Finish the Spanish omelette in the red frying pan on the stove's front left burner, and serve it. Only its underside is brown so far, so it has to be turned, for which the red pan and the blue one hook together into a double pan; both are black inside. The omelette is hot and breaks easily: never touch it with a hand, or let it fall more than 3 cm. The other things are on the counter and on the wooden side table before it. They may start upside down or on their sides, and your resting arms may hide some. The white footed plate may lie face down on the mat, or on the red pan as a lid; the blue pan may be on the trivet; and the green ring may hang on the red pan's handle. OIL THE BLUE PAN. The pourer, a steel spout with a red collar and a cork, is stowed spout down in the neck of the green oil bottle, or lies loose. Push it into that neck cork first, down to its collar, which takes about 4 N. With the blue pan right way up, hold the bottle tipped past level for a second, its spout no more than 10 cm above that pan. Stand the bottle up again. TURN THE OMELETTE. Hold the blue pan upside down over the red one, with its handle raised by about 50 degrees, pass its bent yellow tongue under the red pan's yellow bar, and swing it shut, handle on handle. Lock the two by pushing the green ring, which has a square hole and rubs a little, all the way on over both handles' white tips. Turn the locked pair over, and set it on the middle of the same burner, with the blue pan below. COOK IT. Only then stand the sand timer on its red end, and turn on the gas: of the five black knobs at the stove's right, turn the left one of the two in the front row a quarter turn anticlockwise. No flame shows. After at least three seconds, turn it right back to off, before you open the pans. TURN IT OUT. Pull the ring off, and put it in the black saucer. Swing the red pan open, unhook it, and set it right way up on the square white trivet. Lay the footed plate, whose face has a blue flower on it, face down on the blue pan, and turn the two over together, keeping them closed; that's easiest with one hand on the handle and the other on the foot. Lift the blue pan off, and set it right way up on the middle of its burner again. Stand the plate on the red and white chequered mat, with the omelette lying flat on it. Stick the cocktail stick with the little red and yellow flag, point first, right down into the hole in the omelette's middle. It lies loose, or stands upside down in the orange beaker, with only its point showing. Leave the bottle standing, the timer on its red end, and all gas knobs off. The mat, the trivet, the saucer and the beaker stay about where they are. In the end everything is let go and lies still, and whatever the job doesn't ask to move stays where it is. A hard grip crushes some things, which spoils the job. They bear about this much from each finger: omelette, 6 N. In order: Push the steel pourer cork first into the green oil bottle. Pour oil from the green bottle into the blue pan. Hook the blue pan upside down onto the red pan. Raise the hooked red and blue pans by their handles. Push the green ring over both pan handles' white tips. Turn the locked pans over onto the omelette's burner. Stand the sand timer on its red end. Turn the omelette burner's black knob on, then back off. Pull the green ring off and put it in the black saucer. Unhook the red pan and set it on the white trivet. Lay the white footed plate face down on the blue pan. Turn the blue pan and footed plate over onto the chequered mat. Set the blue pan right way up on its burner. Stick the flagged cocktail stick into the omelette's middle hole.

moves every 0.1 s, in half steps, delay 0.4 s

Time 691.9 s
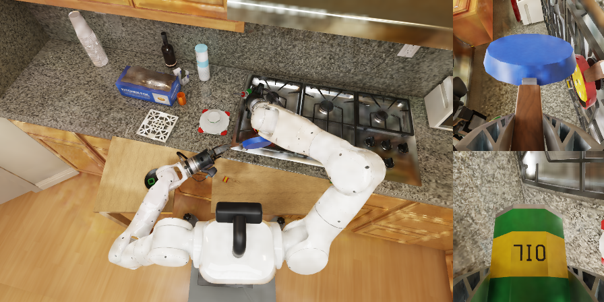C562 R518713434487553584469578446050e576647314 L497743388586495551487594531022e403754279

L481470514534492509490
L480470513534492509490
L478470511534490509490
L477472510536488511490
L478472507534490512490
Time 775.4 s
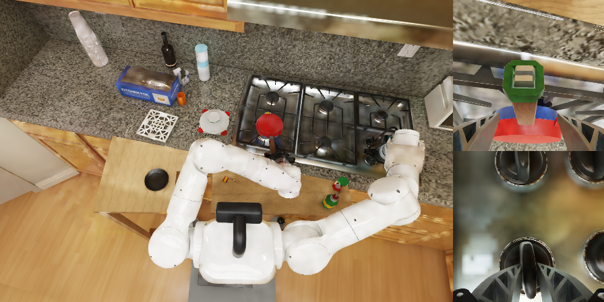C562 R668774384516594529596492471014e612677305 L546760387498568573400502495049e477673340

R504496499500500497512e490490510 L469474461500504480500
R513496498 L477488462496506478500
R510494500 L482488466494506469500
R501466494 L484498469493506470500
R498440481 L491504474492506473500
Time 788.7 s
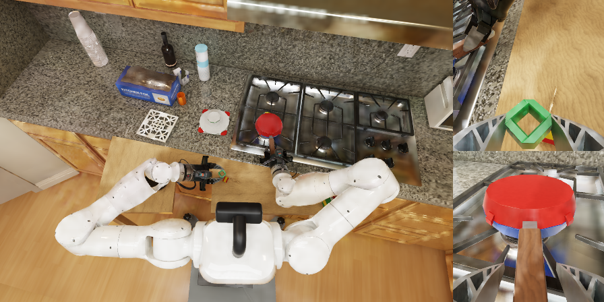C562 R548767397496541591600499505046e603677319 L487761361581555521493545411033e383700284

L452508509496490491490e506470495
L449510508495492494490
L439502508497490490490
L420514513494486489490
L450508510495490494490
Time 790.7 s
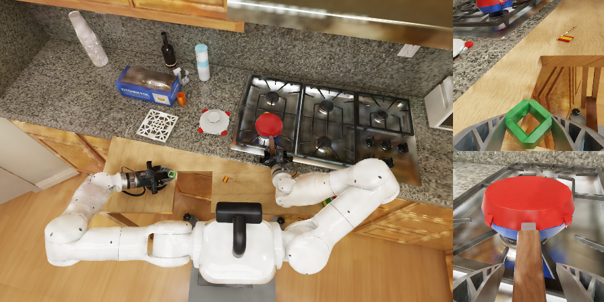C562 R548767397496541591600499505046e604677319 L430770363583547531526516405033e384686280

L452504503489496506490
L472520506496498501490
L476540501493498500490
L478542501
L489528506
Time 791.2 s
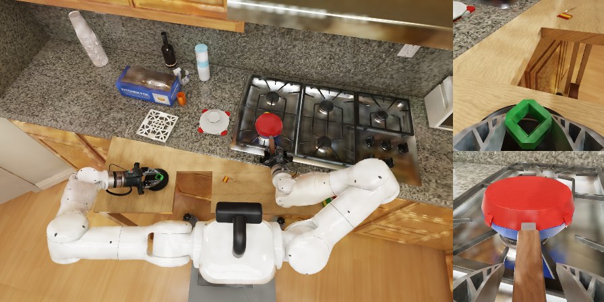C562 R548767397496541591600499505046e604677319 L416772361579555526529503404033e384690281

L498512504
L497504502
L496504501501500502514
L496504501501500502513
L497504500500500500510
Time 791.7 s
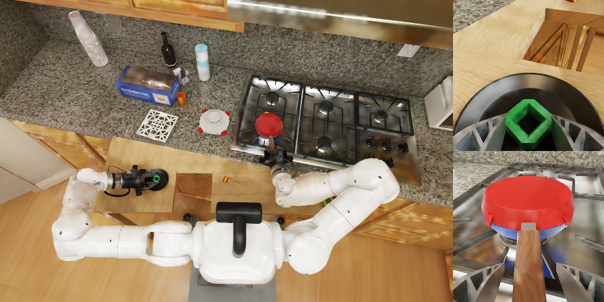C562 R548767397496541591600499505046e604677319 L413780361579556524529500404033e383695283

L498504497
L498504497
L498504497
L498504497
L498504497
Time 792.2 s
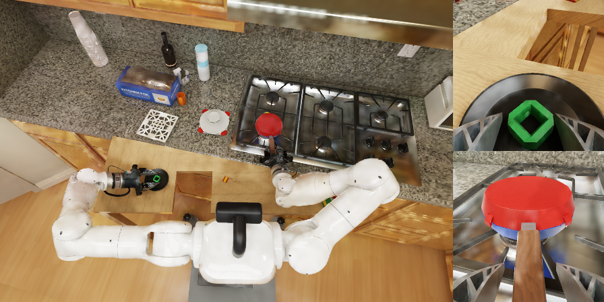C562 R548767397496541591600499505046e604677319 L413780362579555525529501404044e383695283

L498504497
L498504497
L484492492
L470484487
L465478493
L473482498
L478484501
L483486500
L484486502
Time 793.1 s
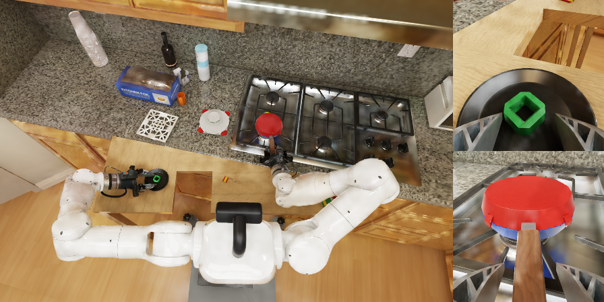C562 R548767397496541591600500505046e604677319 L409778359580556524529500404044e383695283

L484486502
L484486502
L487486502
L490488503
L492492503
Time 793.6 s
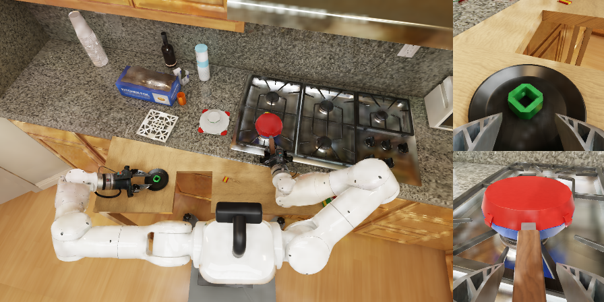C562 R548767397496541591600500505046e604677319 L405775358580556523529499404044e383694283

L496494505
L498494504
L498494504
L499496506
L500498503
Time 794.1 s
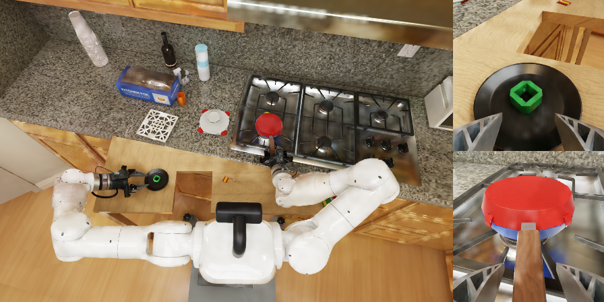C562 R548767397496541591600500505046e604677319 L403774358579556524529500404044e383694283

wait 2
R497496500
R496494501503498500500
R497496502503498500460
R502500499500500500460
R502502499499500498469
R500500500500500500479
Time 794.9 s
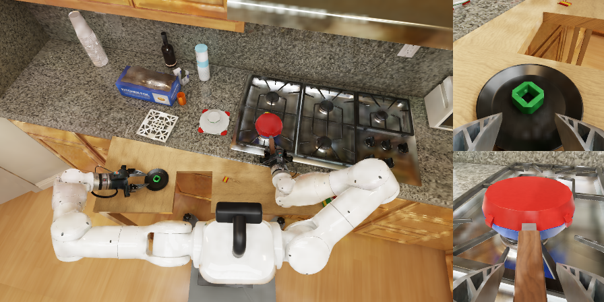C562 R548766398495540591600500505046e604677319 L403773358579556524529500404044e383694283

R500500500500500500479
R500500500500500500479
R500482503490500500490
R501466504479500498490
R500456507479500498490
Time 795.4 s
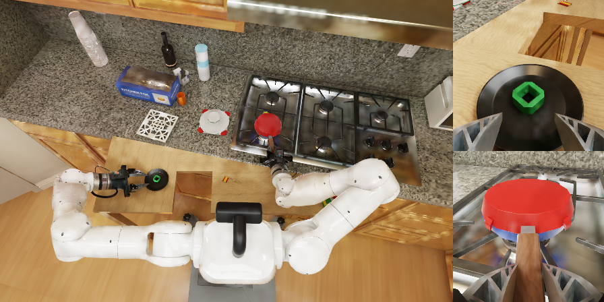C562 R548766397495540592600500505022e604676317 L403773358579556524529500404044e383694283

R499454508480500500490
R498454511479500498490
R499452516479500498490
R499454518480500500490
R500454520480502500490
R501454524479502498490
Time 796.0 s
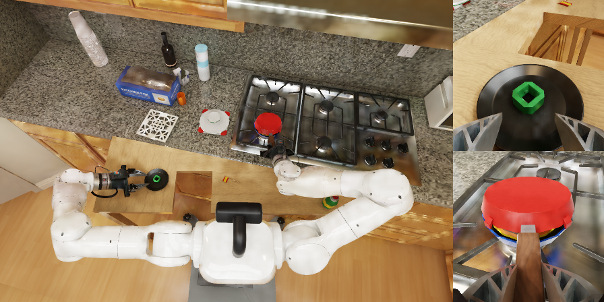C562 R548757398496558581600499506022e607669308 L403773358579556524529500404044e383694283

R502454526480500500490e482482506
R502454526480500500490e481484512
R500454527480502500490
R500456530482502499490
R501460532482502499490
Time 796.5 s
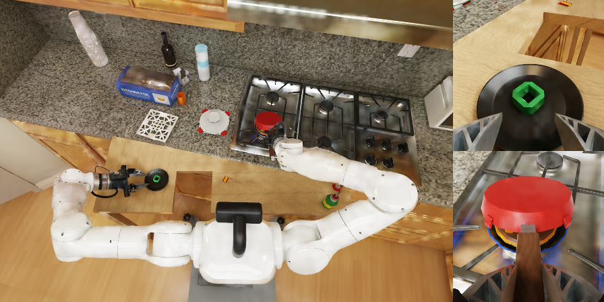C562 R547748402496575567600500506022e603663305 L403773358579556524529500404044e383694283

R501476522490502500490
R502488513
hold
hold
hold
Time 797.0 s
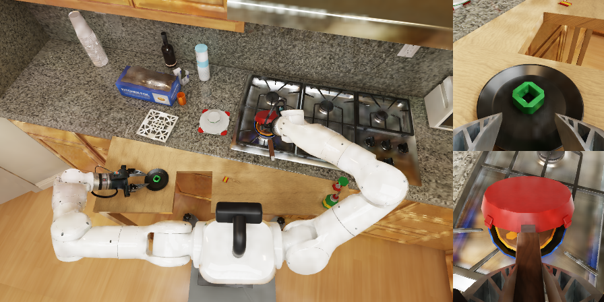C562 R547739408498584554600499505022e597658309 L403773358579556524529500404044e383694283

R496496505497500500490
R494496509493500500490
R495496514493500500490
R498496514494502499490
R498496514
R499498516e498510517
R499498516e500514517
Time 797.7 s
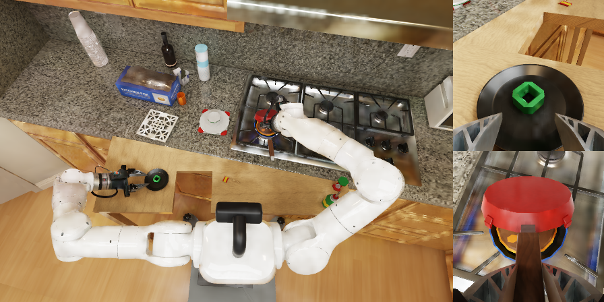C562 R547738409498587550600500505022e594657312 L403773358579556524529500404044e383694283

R499496518
R501486514
R499482508504500499490
R499474498513500500490
R499472488521500502490e539510469
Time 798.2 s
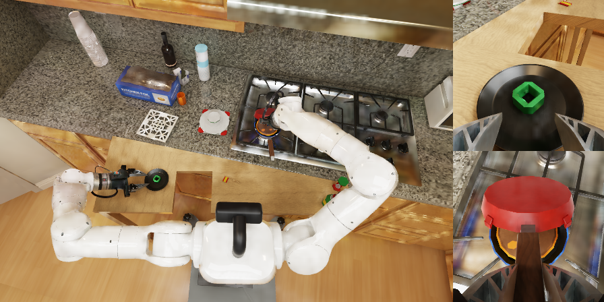C562 R546738413498587549600499504022e593658314 L403773358579556524529500404044e383694283

R499484488513498500490e529512478
R494498492
hold
hold
hold
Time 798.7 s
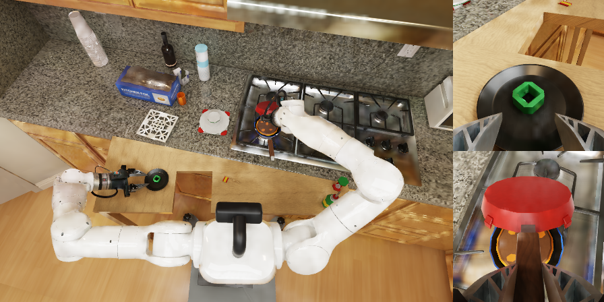C562 R546733412498582557600499504022e596659312 L403773358579556524529500404044e383693282

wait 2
R495500506507502510490 L524480505497492492500
R488500514512506519490 L548462507494486485500
R491504512510506517490 L552468499491488484500
R488504511510504517490 L556470498490488483505
R488502514512506519490 L560462503491486482505
R490504513513506520490 L564460502491486482500
R488502511513504520490e531536492 L564460499490486480500
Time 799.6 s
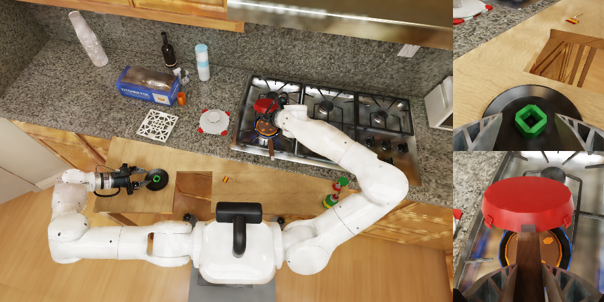C562 R545733414492578562600508502022e600662310 L409767360581550530537495407044e384688280

R490504507511504522490 L564460499490486480500
R486502505511506522490 L564462502490486480500
R488504501511506522490 L565462504490488480500
R488504497510502523490 L567462503489488478500
R492506496508502521490 L565460504489488478500
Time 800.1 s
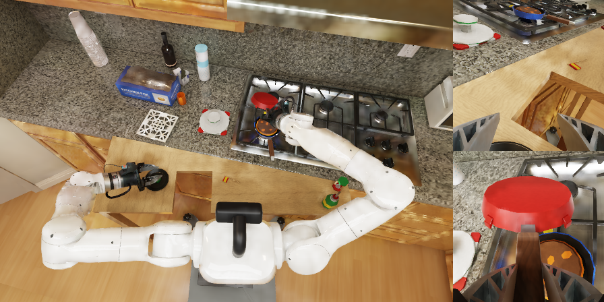C562 R542732418481567571596527500022e607669308 L424756362583539539548481415048e387679276

R492504493508504521490 L566464505489488478500
R490504490510504523490 L569466509490490477500
R492504489510502523490 L570468507490490477500
R492506486508502521490 L568470511489492478500
R492506486510502523490 L570472513489494478500
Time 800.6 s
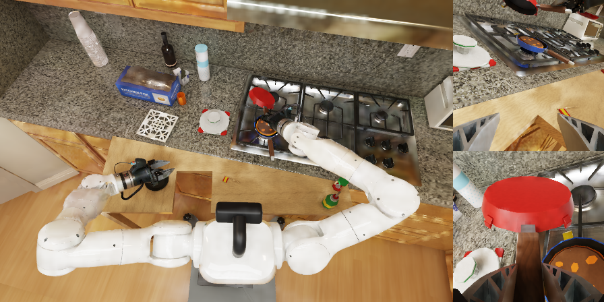C562 R539732418472555578589546500022e613677303 L439746365584527547554465424048e390673273

R491506484508500524490 L572472516490494477500
R494506485507500522490 L573476518489496476500
R494502485508500524490 L573480521488498474500
R492504483507500522490 L568480521489498476500
R493506480507500522490 L570484520489498476500
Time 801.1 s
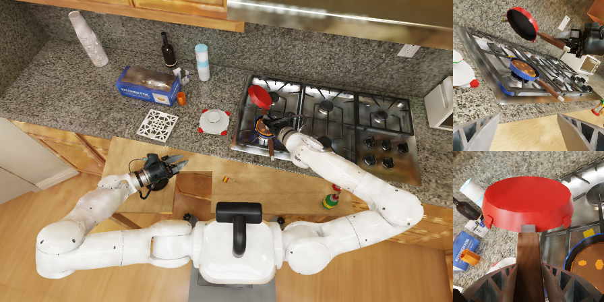C562 R537732415462541583577563504022e618686298 L455738370583515553552447433048e389674272

R492504479508498524490 L572488519489500476500
R494506479505498524490 L569490519489500476500
R495504476505498524490 L566492518489500476500
R494504472506498525490 L572492516488500474500
R496506471505498524490 L568494514488500477500
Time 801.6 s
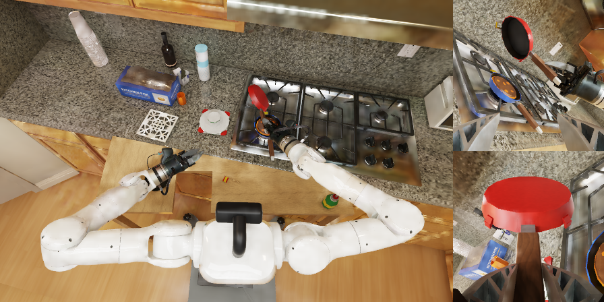C562 R534732411454525585562578511022e621693292 L472734376583502555541430441048e385685277

R495506466504496522490 L567494513488500477500
R496504461505496524490 L570496513486498475500
R497506462505496524490 L566496508488500477500
R496504461505496524490 L565498507488500477500
R498504457505494524490 L567502510486498475500
